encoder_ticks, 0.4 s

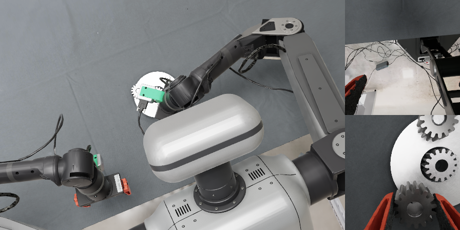R joints 13 163 -55 -40 -91 58, 307 1 62, 17 20 -97, 76 -65 0, 42. L joints -28 129 -19 -1 87 -102, 129 229 166, -29 -4 -96, -11 -99 7, 97. Camera 67 83 1316, 16 -7 -98, -40 -92 0
2199,3902,1424,1592,1015,2704,42,1726,3516,1834,2034,3039,891,97

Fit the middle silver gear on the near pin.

2191,3902,1423,1583,1015,2698,28,1726,3516,1834,2034,3039,891,97
